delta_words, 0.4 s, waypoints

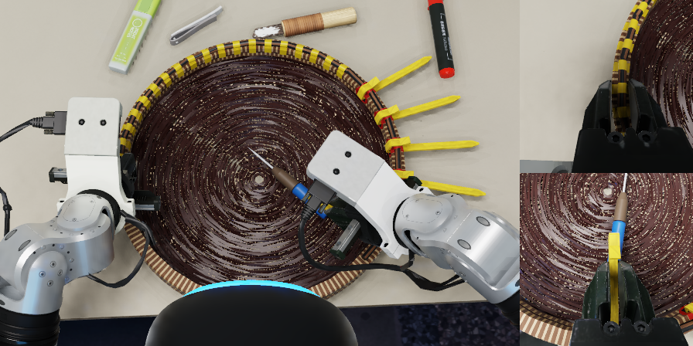R 74 816 273, -54 76 36, 56 -1 83, 7. L -160 818 332, 2 67 74, 100 -1 -3, 14. Camera 864, -1 93 36, 100 1 0

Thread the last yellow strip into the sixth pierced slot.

R right 11 up 1 near 7 tipaway 1 tipleft 1 close 7 L close 14
